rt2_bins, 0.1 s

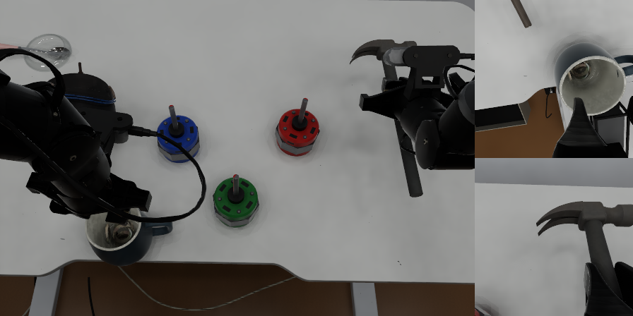R 437 -263 105, 83 2 -55, 3 -100 0, 20. L 204 166 133, 0 -1 -100, -16 -99 1, 45. Camera 4 -7 685, 45 0 -89, 1 -100 1

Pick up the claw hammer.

0 127 127 128 128 129 128 255 128 128 128 128 128 128 139
